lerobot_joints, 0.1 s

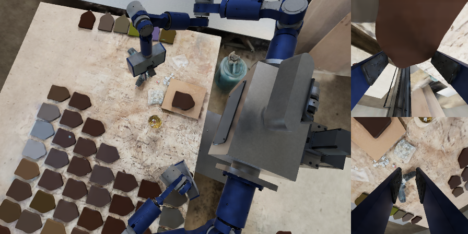R joints -22 88 46 -72 49 112 -96, 467 -105 211, 10 11 -99, 57 81 14, 24. L joints -1 58 23 -143 105 -70 20, 114 257 70, -8 -7 -99, 74 -68 -1, 82. Camera 210 184 1001, 7 -19 -98, -93 -37 0
{"right_j1.pos": -21.8, "right_j2.pos": 87.9, "right_j3.pos": 45.7, "right_j4.pos": -71.6, "right_j5.pos": 49.4, "right_j6.pos": 112.0, "right_j7.pos": -95.8, "right_grip.pos": 28, "left_j1.pos": -0.7, "left_j2.pos": 58.5, "left_j3.pos": 22.6, "left_j4.pos": -142.9, "left_j5.pos": 105.2, "left_j6.pos": -70.5, "left_j7.pos": 19.6, "left_grip.pos": 95}

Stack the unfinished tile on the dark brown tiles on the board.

{"right_j1.pos": -22.1, "right_j2.pos": 88.2, "right_j3.pos": 45.7, "right_j4.pos": -71.8, "right_j5.pos": 49.6, "right_j6.pos": 112.0, "right_j7.pos": -95.7, "right_grip.pos": 28, "left_j1.pos": -10.1, "left_j2.pos": 58.9, "left_j3.pos": 14.8, "left_j4.pos": -144.2, "left_j5.pos": 90.2, "left_j6.pos": -71.8, "left_j7.pos": 21.0, "left_grip.pos": 47}
